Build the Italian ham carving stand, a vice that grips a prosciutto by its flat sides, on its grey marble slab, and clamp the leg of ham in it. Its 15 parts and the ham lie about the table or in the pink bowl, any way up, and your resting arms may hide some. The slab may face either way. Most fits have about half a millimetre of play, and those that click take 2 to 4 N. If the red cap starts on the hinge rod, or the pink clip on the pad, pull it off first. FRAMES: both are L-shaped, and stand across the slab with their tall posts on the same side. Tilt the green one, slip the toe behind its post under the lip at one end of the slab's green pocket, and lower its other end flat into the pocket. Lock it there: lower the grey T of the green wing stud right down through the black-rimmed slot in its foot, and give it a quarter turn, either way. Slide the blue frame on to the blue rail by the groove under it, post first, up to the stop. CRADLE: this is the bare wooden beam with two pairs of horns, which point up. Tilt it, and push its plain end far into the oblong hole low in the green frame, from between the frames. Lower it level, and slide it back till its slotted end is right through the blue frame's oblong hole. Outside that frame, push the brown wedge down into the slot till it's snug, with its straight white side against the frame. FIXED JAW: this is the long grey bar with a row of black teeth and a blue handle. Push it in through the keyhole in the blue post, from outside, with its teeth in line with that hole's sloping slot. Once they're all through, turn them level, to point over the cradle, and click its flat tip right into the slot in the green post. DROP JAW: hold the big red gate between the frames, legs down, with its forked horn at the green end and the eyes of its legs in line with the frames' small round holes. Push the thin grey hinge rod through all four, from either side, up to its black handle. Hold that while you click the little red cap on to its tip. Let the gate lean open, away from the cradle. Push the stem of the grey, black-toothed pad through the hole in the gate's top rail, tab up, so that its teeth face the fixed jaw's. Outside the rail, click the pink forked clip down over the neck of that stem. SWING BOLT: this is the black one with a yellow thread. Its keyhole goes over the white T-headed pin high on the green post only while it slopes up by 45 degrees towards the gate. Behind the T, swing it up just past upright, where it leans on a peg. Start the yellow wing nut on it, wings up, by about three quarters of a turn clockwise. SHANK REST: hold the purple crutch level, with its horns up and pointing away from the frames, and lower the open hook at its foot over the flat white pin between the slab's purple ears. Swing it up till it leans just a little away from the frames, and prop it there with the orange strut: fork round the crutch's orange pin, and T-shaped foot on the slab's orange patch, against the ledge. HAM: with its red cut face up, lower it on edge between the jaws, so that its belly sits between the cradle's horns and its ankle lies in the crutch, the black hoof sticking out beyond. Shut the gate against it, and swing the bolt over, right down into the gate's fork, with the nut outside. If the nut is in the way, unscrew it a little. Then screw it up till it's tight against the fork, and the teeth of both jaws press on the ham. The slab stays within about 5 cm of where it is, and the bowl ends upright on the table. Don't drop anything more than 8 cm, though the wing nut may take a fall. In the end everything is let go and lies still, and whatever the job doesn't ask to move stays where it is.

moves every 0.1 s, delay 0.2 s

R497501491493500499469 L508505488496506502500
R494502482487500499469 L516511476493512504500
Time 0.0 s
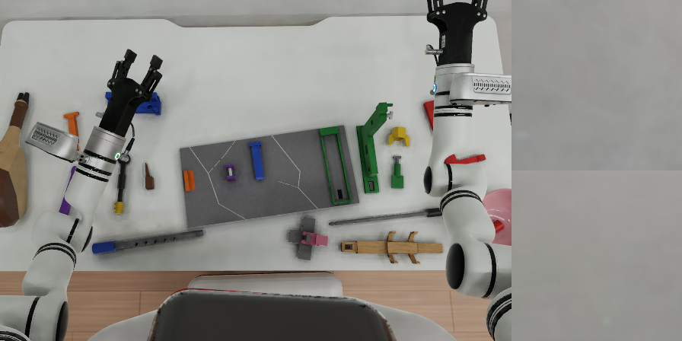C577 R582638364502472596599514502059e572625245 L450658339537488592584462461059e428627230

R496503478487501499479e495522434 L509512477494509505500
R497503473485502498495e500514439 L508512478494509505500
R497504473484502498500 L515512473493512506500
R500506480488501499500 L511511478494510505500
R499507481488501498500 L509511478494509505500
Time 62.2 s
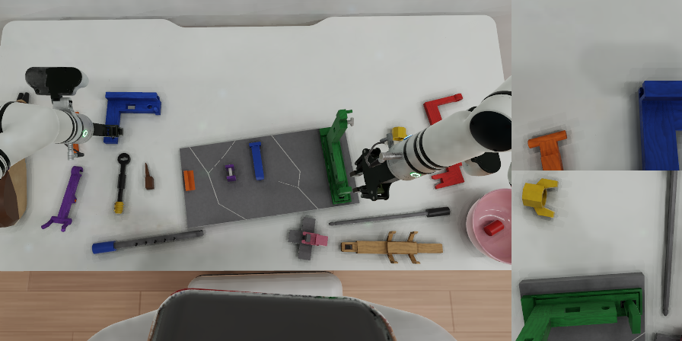C577 R545677285475597497512500401023e594615247 L415712321499596527600501498038e410601255

hold
hold
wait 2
L500500500500500500462
L500500500500500500462
L500500500500500500474
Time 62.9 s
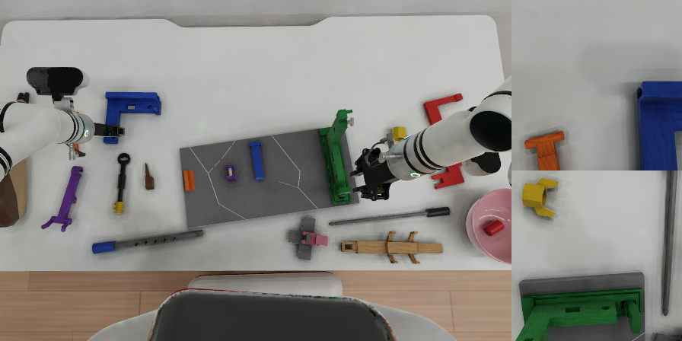C577 R545677285475597497512500401023e594615247 L416712322500596527600501498033e410601255

L500500500500500500474
L500500500500500500474
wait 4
R494499504500505502500 L505486499499497499490
R488498507499510503500 L509471497499495497490
R486499508499512504500 L508466499499497497490
R483499510499514505500 L512474496498492495490
R481499512499517505500 L522481492496486492490
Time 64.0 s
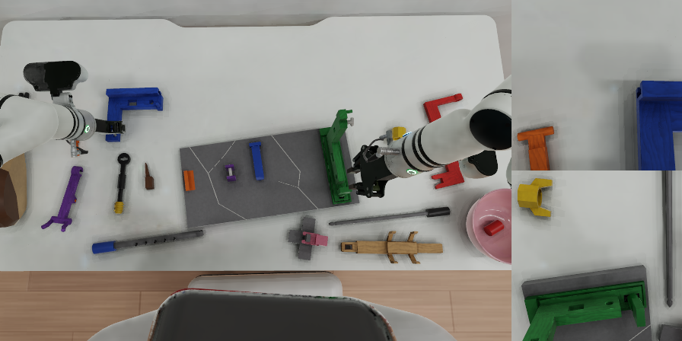C577 R543676287472596499503499400023e593616248 L419705321502597526600497503028e407598255

R479498512499517506500 L531483491495486491490
R479498512499517506500 L530484491495486491490
R479498512498517507500 L530484492495486491490
R478498512497517507500 L529484492495486491490
R479499512497517507500 L530484492494485491490
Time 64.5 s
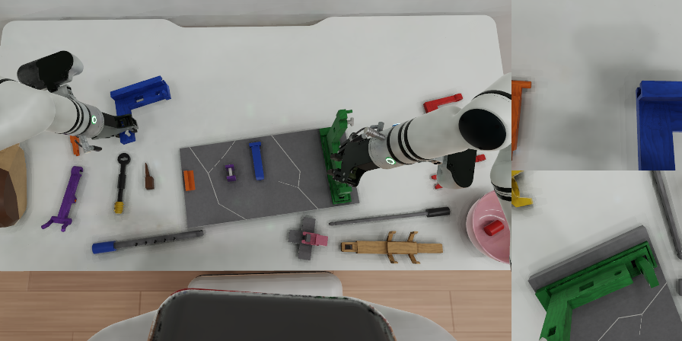C577 R534675293464593506473496404023e588619247 L432696317510597520595484528028e404593256

R479498512497517507500 L530484491493485492490
R479498512497517508500 L530484491493486492490
R479498512497516508500 L531484492493486492490
R479498512496516509500 L530484491493486492490
R479499512495516509500e493503499 L531484491493486492490
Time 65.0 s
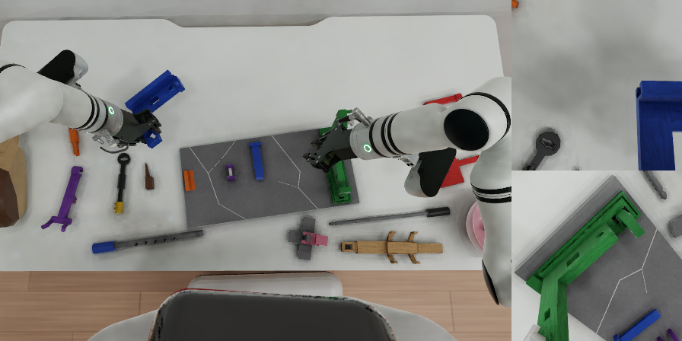C577 R524673299455588514446486417023e582623246 L447689312521597513579475556028e405591257

R479499512495516509500e496502499 L531484490492486493490
R479498512495515508500 L531484491491486493490
R479498512495516509500 L533484491491486493490
R478497512495515510500 L532485490490486493490
R479498512495515510500e497502498 L532485490490487493490
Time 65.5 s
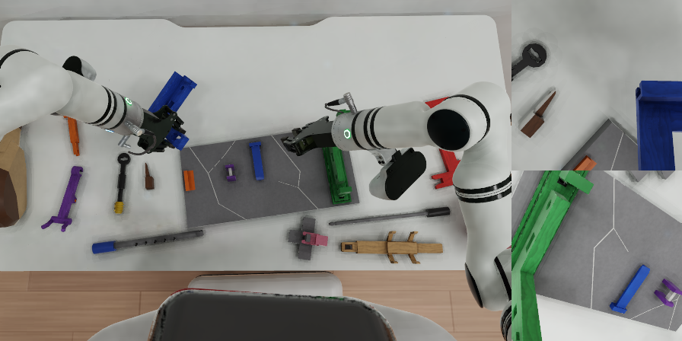C577 R514672306447582521428469438023e577624245 L462681308531595506556476579028e407590260

R480499512494515510500e501500500 L532485490490487494490
R481498512494514510500 L519491494495493497490
R482498513494515510500 L507496498
R478498511494514510500
R478498511493514511500e498500501
